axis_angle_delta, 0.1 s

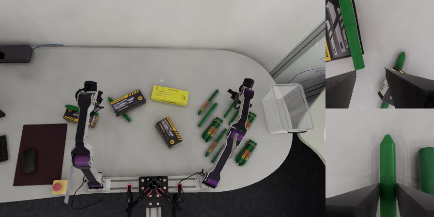R 496 -540 34, 22 -19 -96, -65 -76 0, 21. L 397 317 178, 20 13 -97, 89 -45 12, 38. Camera -7 14 1301, 33 -6 -94, -2 -100 5

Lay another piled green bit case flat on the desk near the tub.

right position: -0.1 -0.3 -1.3; rotation: -1.00 0.00 0.00 0.3; gripper: 0.0
left position: 0.1 2.9 -0.6; rotation: 0.42 0.43 0.80 6.3; gripper: 3.9
